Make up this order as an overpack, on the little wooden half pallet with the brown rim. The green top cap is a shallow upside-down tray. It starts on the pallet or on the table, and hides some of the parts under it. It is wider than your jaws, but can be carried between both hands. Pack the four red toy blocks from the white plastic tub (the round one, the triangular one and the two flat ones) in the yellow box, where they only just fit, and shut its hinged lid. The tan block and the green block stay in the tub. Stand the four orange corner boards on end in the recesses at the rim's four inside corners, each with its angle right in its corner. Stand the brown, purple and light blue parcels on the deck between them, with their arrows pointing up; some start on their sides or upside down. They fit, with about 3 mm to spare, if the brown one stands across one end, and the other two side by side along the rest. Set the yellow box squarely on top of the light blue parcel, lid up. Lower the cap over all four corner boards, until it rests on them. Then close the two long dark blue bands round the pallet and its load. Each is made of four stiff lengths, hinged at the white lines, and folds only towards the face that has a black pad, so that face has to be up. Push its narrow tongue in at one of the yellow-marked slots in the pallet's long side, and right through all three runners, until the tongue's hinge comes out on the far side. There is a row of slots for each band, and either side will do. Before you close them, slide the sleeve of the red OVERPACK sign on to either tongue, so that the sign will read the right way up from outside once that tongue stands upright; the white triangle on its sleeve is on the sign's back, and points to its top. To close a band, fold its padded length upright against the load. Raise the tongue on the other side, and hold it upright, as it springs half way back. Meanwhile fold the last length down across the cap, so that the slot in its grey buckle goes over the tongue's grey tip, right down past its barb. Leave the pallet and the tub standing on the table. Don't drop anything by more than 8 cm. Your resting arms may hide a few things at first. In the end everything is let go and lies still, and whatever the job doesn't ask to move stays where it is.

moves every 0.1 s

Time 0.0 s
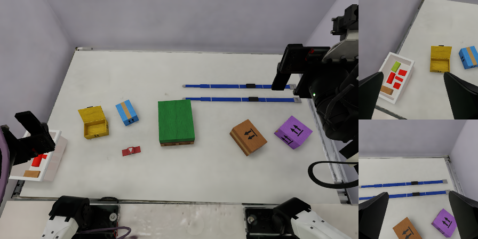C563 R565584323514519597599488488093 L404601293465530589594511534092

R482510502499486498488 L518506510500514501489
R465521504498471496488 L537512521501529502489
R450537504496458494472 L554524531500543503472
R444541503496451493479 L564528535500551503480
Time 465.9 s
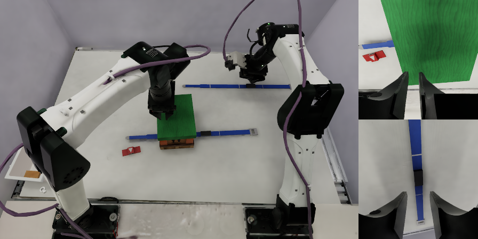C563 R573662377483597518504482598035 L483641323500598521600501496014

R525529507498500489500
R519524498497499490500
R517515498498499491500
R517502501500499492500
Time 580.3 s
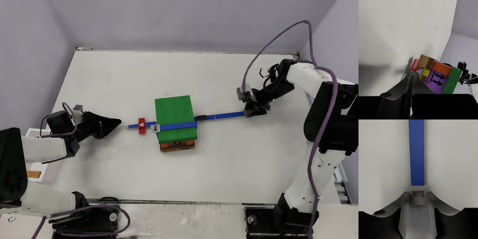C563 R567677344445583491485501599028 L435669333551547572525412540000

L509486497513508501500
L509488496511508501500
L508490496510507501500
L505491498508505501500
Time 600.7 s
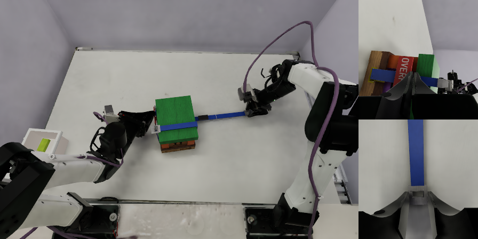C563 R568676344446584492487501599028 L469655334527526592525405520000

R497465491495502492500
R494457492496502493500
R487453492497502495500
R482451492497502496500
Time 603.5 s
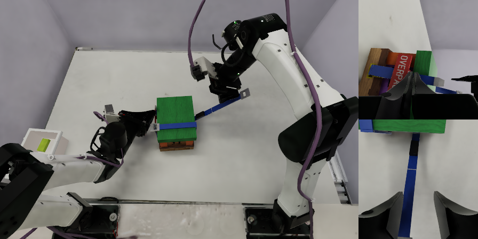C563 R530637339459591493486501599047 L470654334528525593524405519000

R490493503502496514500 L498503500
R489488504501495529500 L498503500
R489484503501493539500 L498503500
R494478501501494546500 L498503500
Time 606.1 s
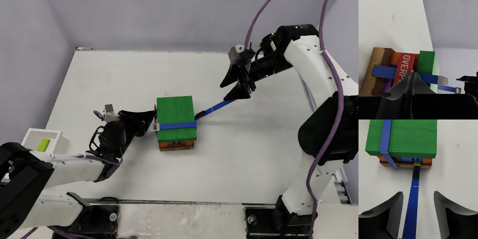C563 R534633339416552488485500599047 L470655334529527592524405520000

R533493482506503488500 L499498507
R532491486507503490500 L499497507
R528492492506503491500 L498497507
R526493494505503493500 L498497507
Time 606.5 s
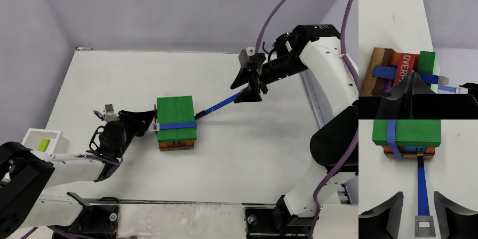C563 R541630335418557493489497599047 L470655334529527592524405521000

R523494494504503493500 L499497506
R520495495504503494500 L499497505
R518495496504503494500 L499497503
R518495498503503495500 L499497502
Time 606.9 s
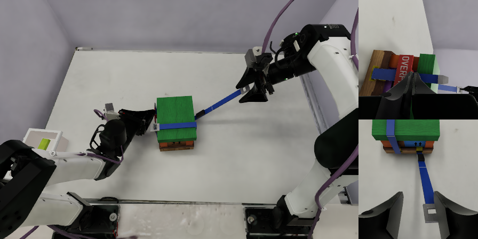C563 R544630335418558496491496600047 L470655335529527592525405521000

R518496499503503495500 L499497502
R518496499503503495500 L499497501
R516496499504502495500 L499497501
R513496498504501495500 L499498501
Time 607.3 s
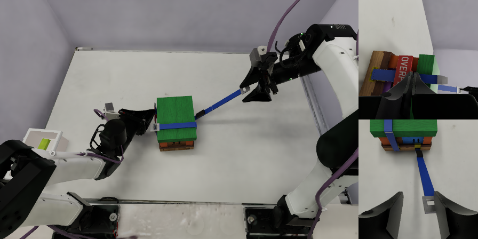C563 R547629335418558498494495600047 L470655335529527592525405520000

R510496498503501495500 L500498500
R509496497503501495500
R509496497503501495500
R509496497503501495500
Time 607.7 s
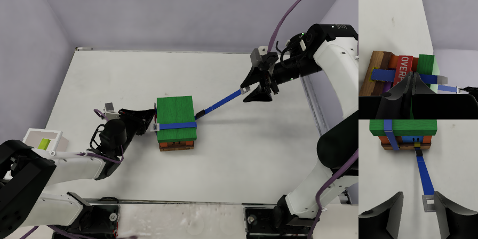C563 R548629335419559498494494600047 L470655335529527592525405520000

R508496498503501495500
R506498498502501496500
R503500499
R501502500
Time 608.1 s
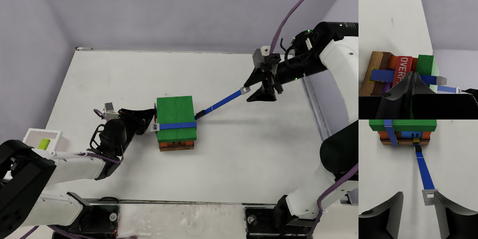C563 R550627334421562500494491599047 L469655335528527592525405520000

R500503501
R499503501
R499502501
R499501502
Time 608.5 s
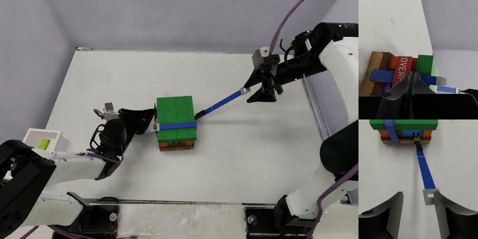C563 R550628334422562500494492600047 L469654336528527592525405520000

R499500502
R499500502
R499500502
hold
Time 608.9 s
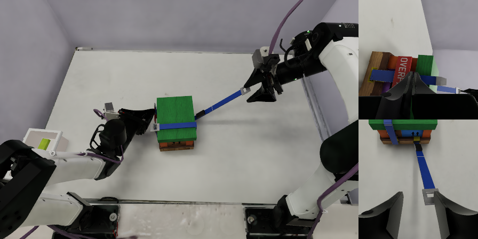C563 R550628334422562500494492600047 L469654336528527592525405520000

hold
hold
R494501507497499501500
R489503513495499501500
R491505518498498500500
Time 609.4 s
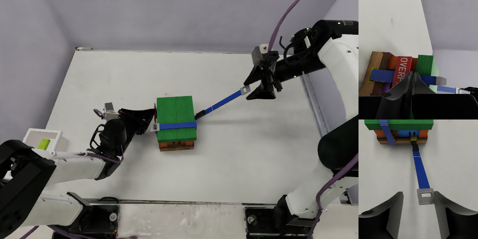C563 R549628337422562501495492600047 L469654336528527592525405520000

R495509516500497499500
R502509507
R508508503500499499500
R507506501500499499493
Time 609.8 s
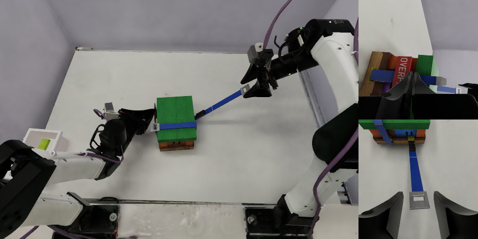C563 R549630340422562499494494600046 L469654336528527592525405520000

R505506501500499499493
R504506500500499499486
R503506500500498499486
R503506500500498499486
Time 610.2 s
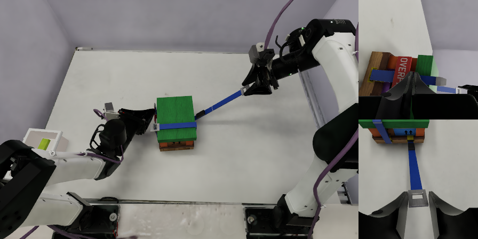C563 R549630340422562500494493600031 L469654336528526592525405520000

R502506500500498499486
R502506500499499499486
R502505500499499499493
R501505500500499499493
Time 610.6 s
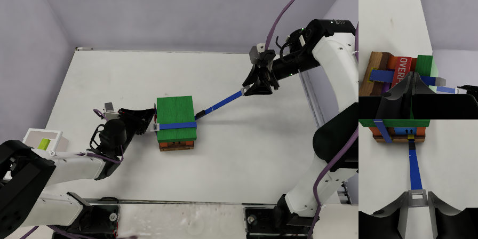C563 R550631340422562499494494600029 L469654336528526592525405520000

R501504500500499499493
R500503500
R484485498501500505490
R468466497501500510490
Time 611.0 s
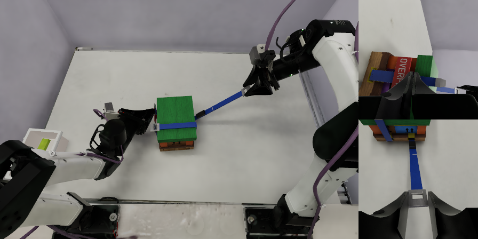C563 R550631340422562498493494600029 L469654336528526592525405520000

R463461495501501512490
R458456493501500513490
R458455491500501515490
R454453489499501516490 L502501499
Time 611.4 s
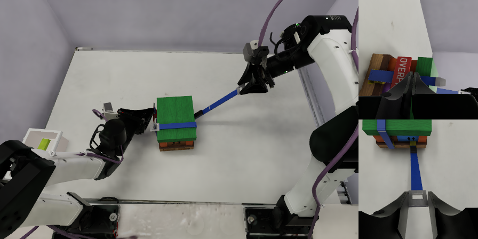C563 R544627339422563497492495600029 L468654336526526593525405520000

R448450488498501518490 L502501499
R442447488497500520490 L503501499
R439448489497500522490 L503501498
R439450490496499522490 L503501498
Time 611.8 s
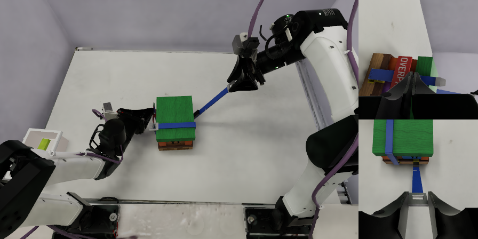C563 R533620336418558496492496600029 L468654336526526593525405520000

R441460490495499521490 L503501498
R443468490493499518490 L502501499
R446473491494499515490 L502501499
R448477491494500513490
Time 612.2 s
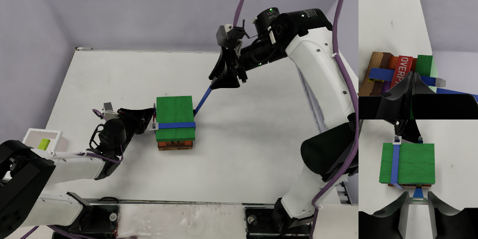C563 R518615335412548493491499600028 L469654336527526593524405520000

R454485495496502506490
R458493498498504501490
R459494500499504498490
R461495501501504497490
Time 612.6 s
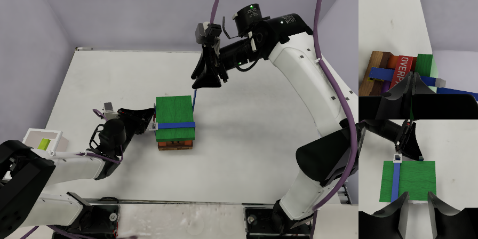C563 R505613334412546492491500600028 L469654336528526592524405520000

R471496503501504497490
R474498503501504497490
R477499504501503497490
R478499503501502498490
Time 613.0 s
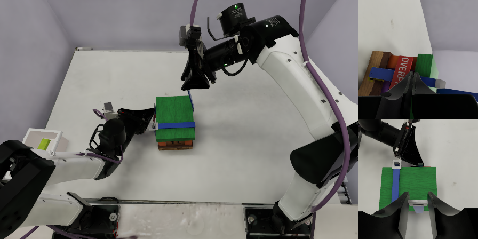C563 R499614333414550493492500600028 L469654336528526592524405520000

R482498504
R486500503501501499490
R488501503
R488503503501501499490
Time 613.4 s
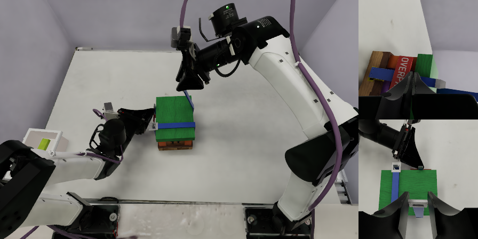C563 R495615333415552493492501600028 L469654336528526592524405520000

R489505503
R489506503501501498490
R489508503
R491508503
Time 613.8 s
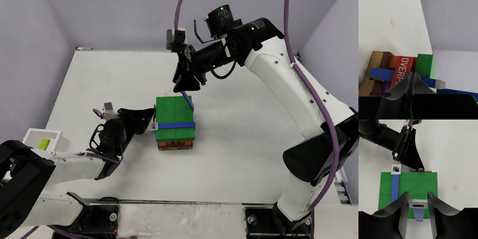C563 R493616333415553493492500600028 L469654336528526592525405520000

R493507504
R496506505
R497505505
R497505505
R497505505
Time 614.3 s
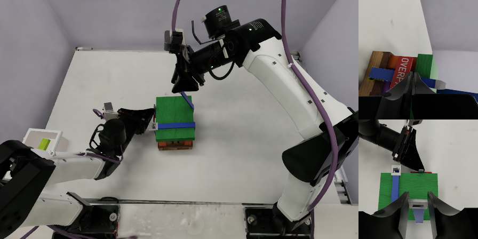C563 R492616333416553493492500600028 L469654336528526592525405520000

R497505505
R498504505
R499503504
R500503503
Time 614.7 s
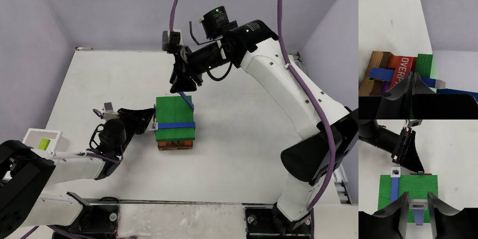C563 R490617333415553493492501600028 L469654336528526592525405520000

R501502502
R501502501
R502501501
R502501501
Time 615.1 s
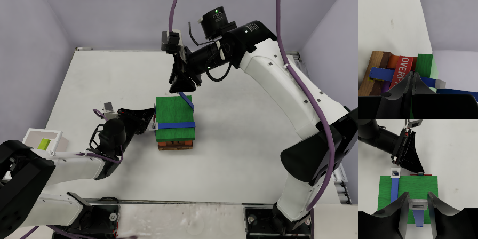C563 R490617333415552493492501600028 L469654336528526592525405520000

R503501501500500498514
R503501501500500498511
R503500500500500499508
R501490495 L498501501
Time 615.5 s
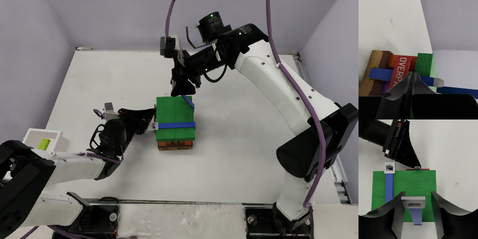C563 R491623335418557494495502600038 L469654336528526592525405520000

R500480493501498504500 L498501501
R500480492501497505500 L498500501
R500480493502498505500 L498500501
R499480494502498505500 L498500501
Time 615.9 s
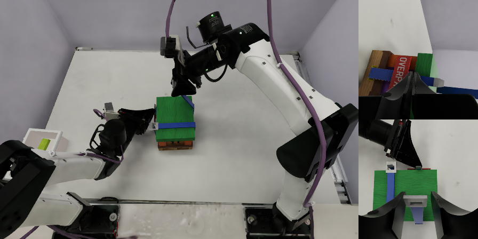C563 R491622334418557494494502600038 L469654336528526592525405520000

R503483496502502504500 L498500501
R507489498501506503500 L498500501
R506496500500506502491
R503504502498505501491
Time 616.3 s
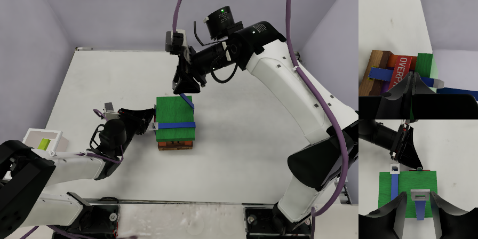C563 R493615332416554497496498600033 L469654336528526592525405520000

R499508506498504500482
R498513506497503499484
R498514505497503499487
R499514504497502498500
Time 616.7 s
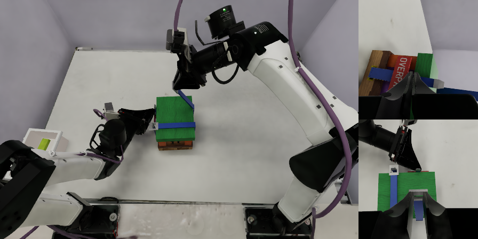C563 R493616333415553498497498600014 L469654336528526592525405520000

R499512504497502498500
R499507504
R499507504
R499507504
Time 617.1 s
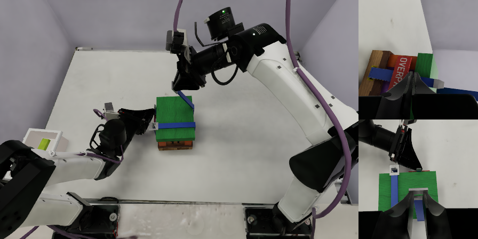C563 R493616333415553498498500600014 L469654336528526592525405520000

R499507504
R488510503500500497500
R478512502501499495500
R473515499500498493500
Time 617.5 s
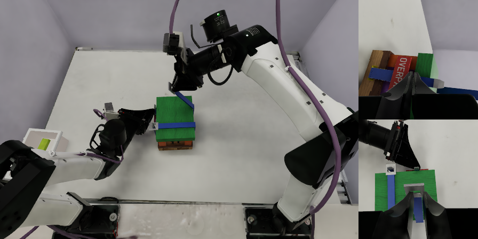C563 R491620335417556498499501600014 L469654336528527592525405520000

R473515494499497491500
R477518492499498489500
R481522492499500487500
R482525492500500486500
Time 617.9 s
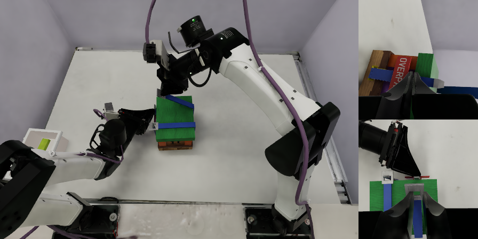C563 R482627335423563496496502600014 L469654336528527592525405520000

R483527491500500485500
R490518492500500488500
R493516493500500488500
R495513494500500489500
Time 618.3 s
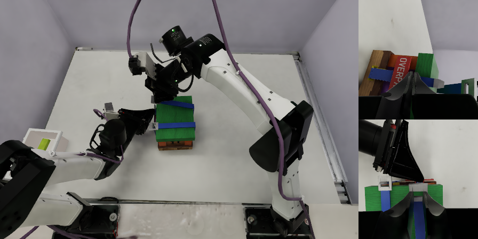C563 R477634334430571496496502600014 L469654336528527592525405520000

R495509494501499491500
R495512494500499492500
R496512493500499492500
R495508494501499493500
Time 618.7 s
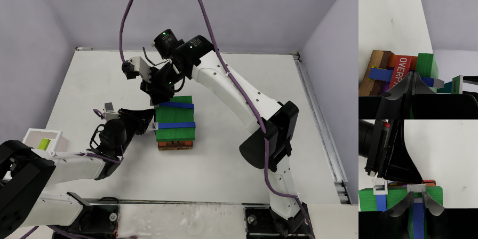C563 R475638334435575496496502600014 L469654336528527592525405520000

R497504495501499495500
R499503496501499496500
R499503497501500497500
R498503499501500497500
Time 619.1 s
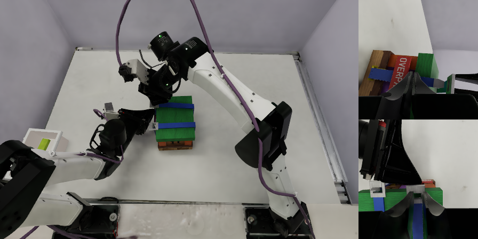C563 R474640334437578497497501600014 L469654336528527592525405520000

R497505500501500497500
R496504499501499497500
R498502497
R499498495
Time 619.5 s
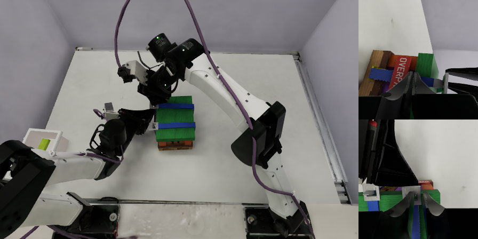C563 R474642336439579498497501600014 L469654336528527592525405520000

R500495494
R500495494
R500495494
R499496494
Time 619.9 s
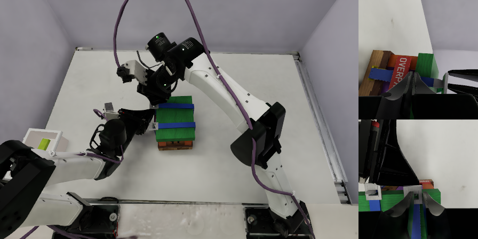C563 R474641335439579498497500600014 L469654336528527592525405520000

R500498496
R501500498
hold
hold
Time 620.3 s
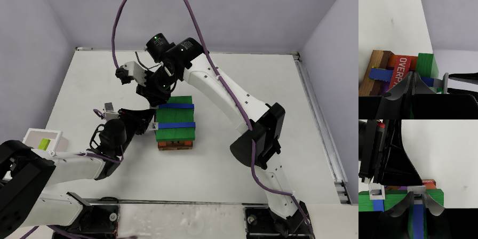C563 R473641334440580497496501600014 L469654336528527592525405520000

hold
R507498507503500502495
R514497513505500504495
R518498509504500504494
R522494506504501503500
